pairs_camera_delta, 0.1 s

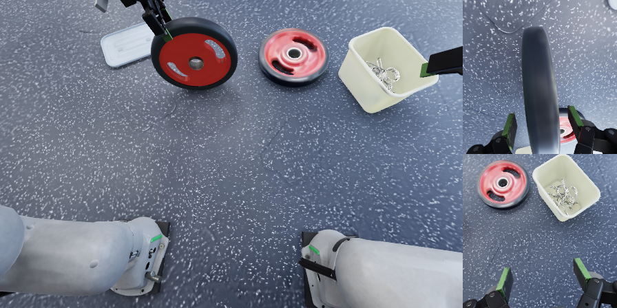R 387 -146 358, 8 -20 98, 100 6 -7, 87. L -188 -373 604, 26 29 92, -12 -94 33, 75. Camera 717, -3 -33 -94

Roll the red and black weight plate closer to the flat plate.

L: position x=-17 y=+7 z=+13 rotation rx=+0.4 ry=+4.7 rz=-1.1 grip=-1
